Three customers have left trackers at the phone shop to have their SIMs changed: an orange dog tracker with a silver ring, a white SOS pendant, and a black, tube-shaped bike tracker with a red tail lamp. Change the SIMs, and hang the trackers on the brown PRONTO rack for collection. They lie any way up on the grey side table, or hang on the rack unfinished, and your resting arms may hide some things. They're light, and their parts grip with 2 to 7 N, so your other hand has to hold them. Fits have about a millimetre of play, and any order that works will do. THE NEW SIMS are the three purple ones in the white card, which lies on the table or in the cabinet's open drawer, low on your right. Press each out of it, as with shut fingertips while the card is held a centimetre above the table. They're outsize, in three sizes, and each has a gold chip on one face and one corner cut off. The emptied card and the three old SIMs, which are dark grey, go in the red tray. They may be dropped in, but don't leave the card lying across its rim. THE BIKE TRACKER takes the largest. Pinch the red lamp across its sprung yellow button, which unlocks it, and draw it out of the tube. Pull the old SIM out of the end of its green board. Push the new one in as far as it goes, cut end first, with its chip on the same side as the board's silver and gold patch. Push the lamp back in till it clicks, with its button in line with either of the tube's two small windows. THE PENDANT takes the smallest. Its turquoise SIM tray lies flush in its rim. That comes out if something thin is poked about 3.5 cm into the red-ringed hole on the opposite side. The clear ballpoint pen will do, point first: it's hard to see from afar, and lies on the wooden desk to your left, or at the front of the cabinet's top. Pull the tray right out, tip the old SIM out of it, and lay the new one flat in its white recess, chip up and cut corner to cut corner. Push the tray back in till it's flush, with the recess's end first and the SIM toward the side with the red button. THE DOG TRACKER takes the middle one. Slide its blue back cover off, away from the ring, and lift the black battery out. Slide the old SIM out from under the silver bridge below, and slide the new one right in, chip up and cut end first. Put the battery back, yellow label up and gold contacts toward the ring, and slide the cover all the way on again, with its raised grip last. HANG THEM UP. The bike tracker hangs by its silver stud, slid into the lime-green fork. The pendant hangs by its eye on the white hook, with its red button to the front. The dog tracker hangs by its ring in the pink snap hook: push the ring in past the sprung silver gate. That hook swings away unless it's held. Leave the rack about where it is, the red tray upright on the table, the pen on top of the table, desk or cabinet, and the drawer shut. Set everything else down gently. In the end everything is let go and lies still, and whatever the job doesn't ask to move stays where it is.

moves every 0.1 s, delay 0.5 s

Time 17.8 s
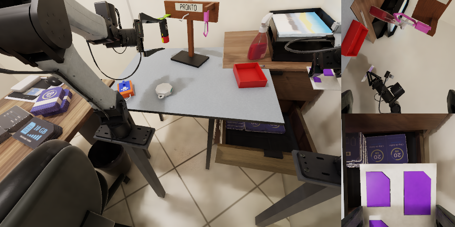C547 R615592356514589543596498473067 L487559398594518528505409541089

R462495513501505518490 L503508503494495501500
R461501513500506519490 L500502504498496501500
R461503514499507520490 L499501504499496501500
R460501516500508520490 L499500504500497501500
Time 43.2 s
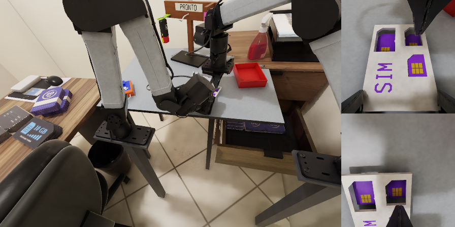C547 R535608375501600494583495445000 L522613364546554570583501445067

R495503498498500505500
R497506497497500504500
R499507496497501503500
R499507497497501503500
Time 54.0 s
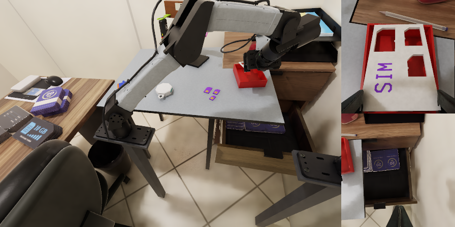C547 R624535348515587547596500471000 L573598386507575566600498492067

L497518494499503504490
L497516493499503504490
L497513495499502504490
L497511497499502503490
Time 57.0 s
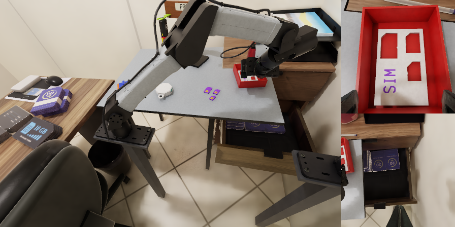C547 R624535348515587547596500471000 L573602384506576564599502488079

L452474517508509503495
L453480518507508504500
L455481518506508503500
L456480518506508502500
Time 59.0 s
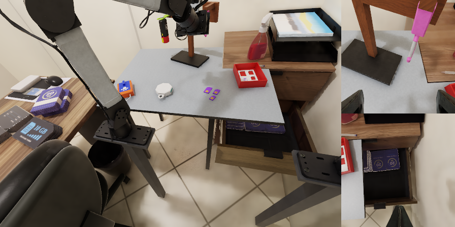C547 R624535348515587547596500471000 L519563411530555578595494468069

L477491508504508501500
L475480513507510499500
L468471521510512499500
L462476526510512499500
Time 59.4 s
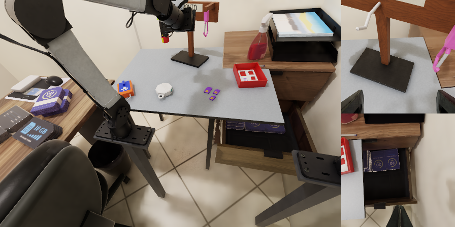C547 R624535348515587547596500471000 L508560417533552579593495464069

L470481523509514500500
L478486521508515500500
L487491516506514500500
L487494517506514500500
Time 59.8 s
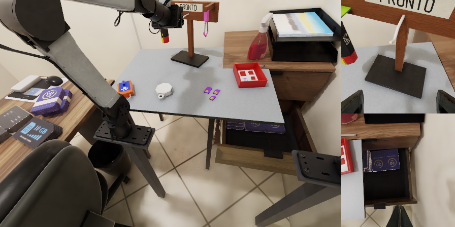C547 R624535348515587547596500471000 L497557424535549580592497462069

L484492521508514499500
L478490526510514499500
L484492519509513499500
L489496519508514500500
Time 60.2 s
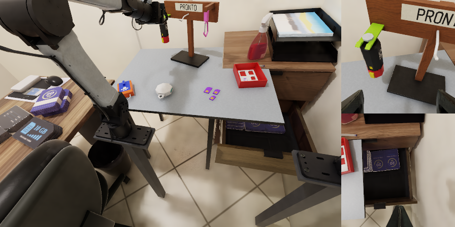C547 R624535348515587547596500471000 L483554434539545581590498457069

L490498524508514499500
L486500530509513499500
L490501521507510499500
L506504514505509500500
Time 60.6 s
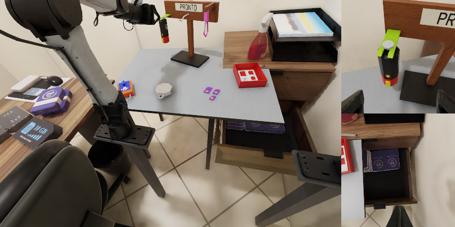C547 R624535348515587547596500471000 L474555442545541579587499451069

L517503511505508500500
L521505511504507501500
L522507508503507501500
L520504507503506501500
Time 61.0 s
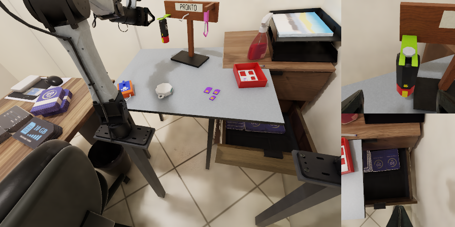C547 R624535348515587547596500471000 L468558452552536578583501444069

L516500506504505500500
L513498505504504500500
L510499501502503500500
L508501498501503500500
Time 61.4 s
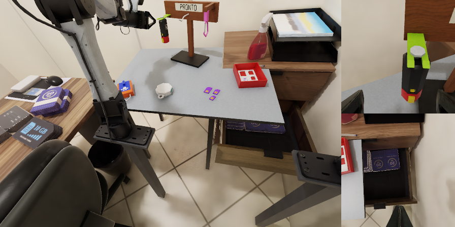C547 R624535348515587547596500471000 L470562457555535576581501441069

L507501497
L507504496500503500500
L507505495
L507506495
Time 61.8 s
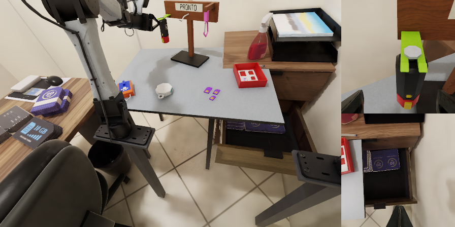C547 R624535348515587547596500471000 L473565459557535574579502439069

L507506495
L507506495
L507506495
L506506495
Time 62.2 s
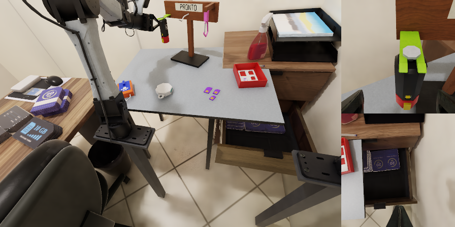C547 R624535348515587547596500471000 L474565459557535574579502439069

L506506495
L504505496
L503503497
L501501498
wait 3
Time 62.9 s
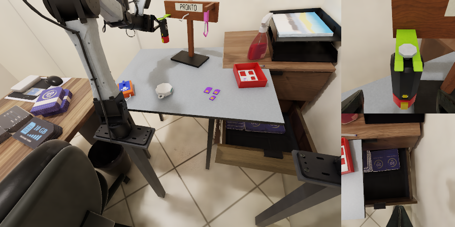C547 R624535348515587547596500471000 L475566458558535574578502438069

hold
L507502506
L514504512
L513504512
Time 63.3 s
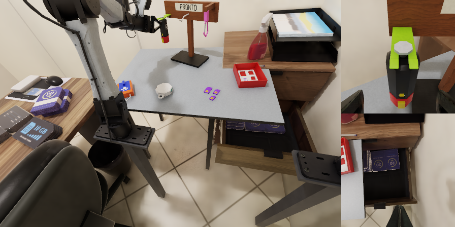C547 R624535348515587547596500471000 L475566458559535573577501437069

L511498516
L507489520503497500500
L506487519504497500500
L505490517503497500500
L504492516502497500500
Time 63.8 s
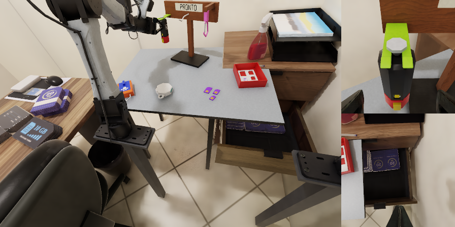C547 R624535348515587547596500471000 L479570458561537571576500435069

L504491517502497499500
L502489514502497499500
L502489513502497499500
L502489513503497499500
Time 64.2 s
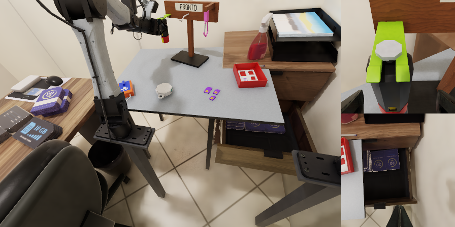C547 R624535348515587547596500471000 L482572461561537570575501434069

L503490514502497499500
L503491514502497499500
L502490512502497499500
L500489510502497499500
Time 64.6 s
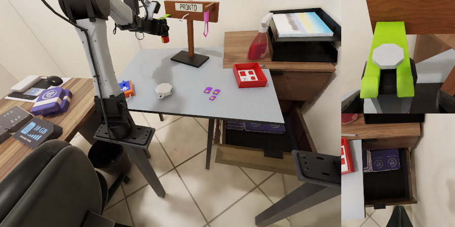C547 R624535348515587547596500471000 L484573463561537570575502434069

L499488509502497499500
L498487509502497499500
L498487509502497499500
L498488509502497499500
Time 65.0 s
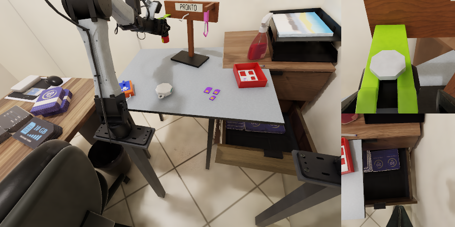C547 R624535348515587547596500471000 L485573465561537570575502434069

L499491507501497499500
L499496504
L500499502
hold
hold
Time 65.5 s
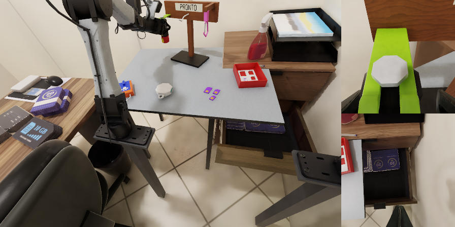C547 R624535348515587547596500471000 L485572466560536571575502434069

hold
hold
hold
L500500499500500500460
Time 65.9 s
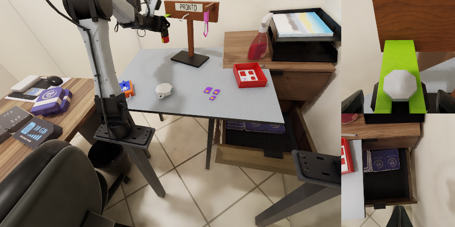C547 R624535348515587547596500471000 L485570467559535573577502436069

L500500499500500500460
L500500499500500500460
L500500499500500500462
L500500499500500500462
L500500499500500500462
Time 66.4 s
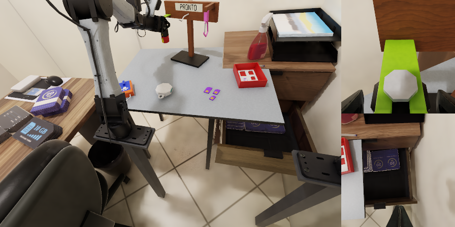C547 R624535348515587547596500471000 L485570468559535573577502436058

hold
hold
hold
hold
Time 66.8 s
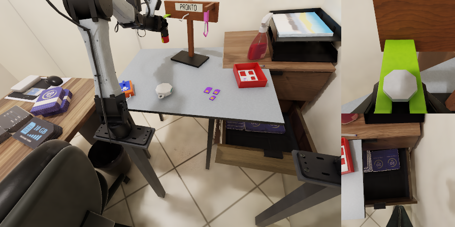C547 R624535348515587547596500471000 L485570468559535573577502436040

L497499499
L495498499
L495498499
L495498499
L496498499
L496498499
L497497498
L498498498
L498497498
L498498499
L498498499
L498498500
L498498500
L498498500
L498498500
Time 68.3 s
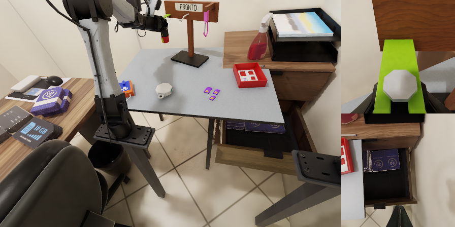C547 R624535348515587547596500471000 L485570467559535572577502436040

L498498500
L498498500
L499498500
L499498500
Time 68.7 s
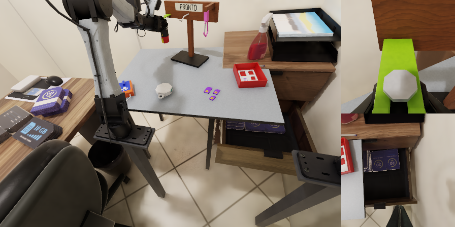C547 R624535348515587547596500471000 L485570467560536572577502436040

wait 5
L499497500
L498496498
L497496496
L496497495
L495498495
L495498495
L497498496
L499498498
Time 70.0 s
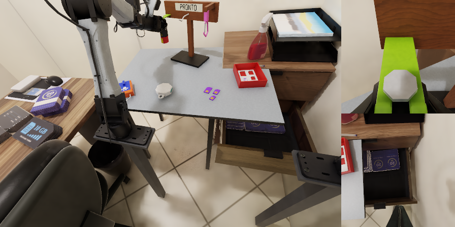C547 R624535348515587547596500471000 L484570466559536572577501436040

L501498500
L501498500
L501498500
L501498500
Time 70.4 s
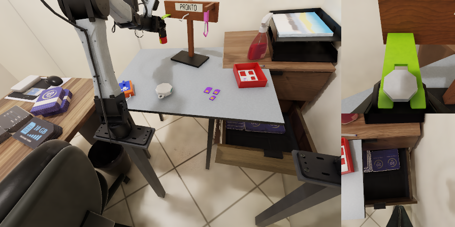C547 R624535348515587547596500471000 L482570464559536573577502437040

L501498500
L501498500
hold
hold
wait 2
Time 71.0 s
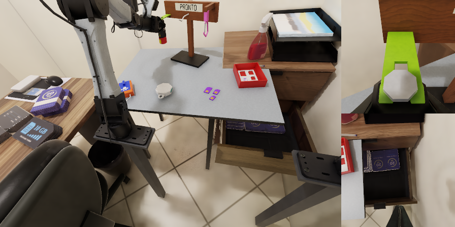C547 R624535348515587547596500471000 L482570464559536572577502436040

R496497506500494494540 L495500494
R491495513500488488540 L489500487
R487493517499483483540 L485500482
R487493515498481481539 L484500481
R487497510497481480529 L482500474
R487501507497482480510 L480502468
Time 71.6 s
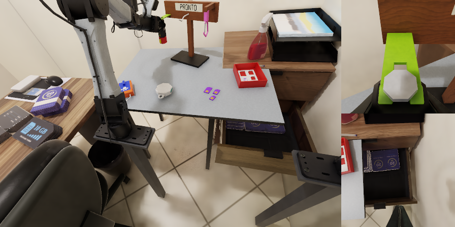C547 R624535348515587548596500471009 L482570464559536572577502436040

R492503502497487484500 L486502475
R492503502497488485500 L505504477493500501490
R490501505499487484500 L522509474485498502490
R490502504499488486500 L522511476485497502490
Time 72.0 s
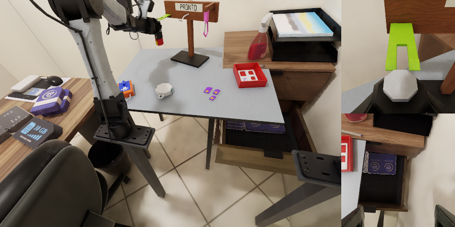C547 R618533354518584551598486489073 L477569458559535573577502437040

R488503503499488485500 L528500479485496502490
R485503504500487483500 L527495479483493501490
R488503503500489486500 L522491488488493501490
R487504502500489485500 L522484489490491501490
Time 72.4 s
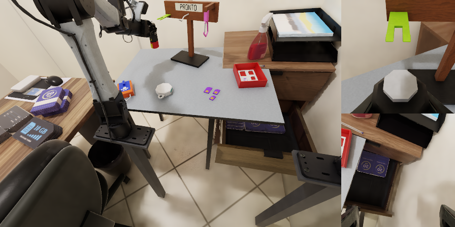C547 R614533357522582553595471506078 L472569450558539572578500437040

R482504503501488483500 L521490483485490501490
R485504501500490486500 L518495486487492501490
R484505500501490485500 L520495486487491501490
R480506501502489483500 L522496482484490502490
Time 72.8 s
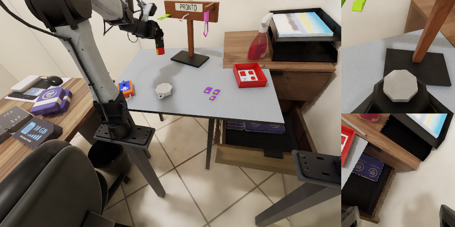C547 R607534360524578558589458519078 L481572439556554563578489439040

R484505499501491486500 L519495486488492501490
R482507498502491485500 L520498487487492501490
R476507499504489483500 L521506484483491503490
R467511497504487481500 L528509477479491503490
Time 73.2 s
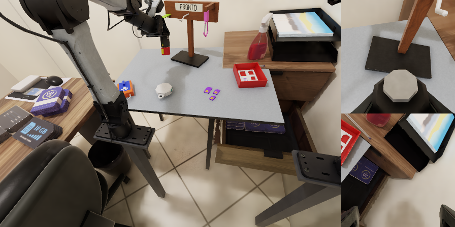C547 R600535362526573563579447530078 L487571432552564556582482445040

R468512496504488480500 L531510476478490503490
R481509495504493484500 L522512484482490503490
R482507494505493484500 L522511483483490503490
R477507493507492484500 L524511479481490504490
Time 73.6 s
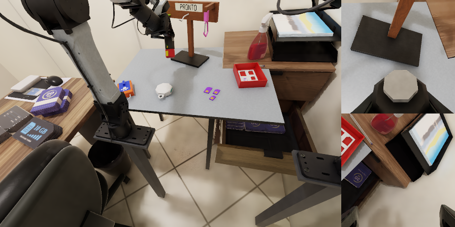C547 R591537363526568569566436538078 L493571425547575547585475453040

R480507494505493486500 L523510481483492504490
R481511493505493484500 L524510481483492503490
R478514494505493483500 L524510478481492502490
R478516493504492483500 L525509478482493502490
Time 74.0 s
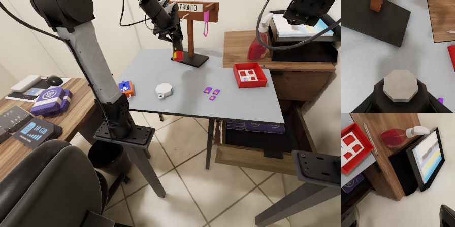C547 R578542362524561576549425545078 L501572415544584533588469463040

R478516492505492482500 L528510475480493502490
R475516489507491481500 L530510472478492503490
R482514490506493483500 L526510477481493502490
R483515487507493482500 L527511475480493502490
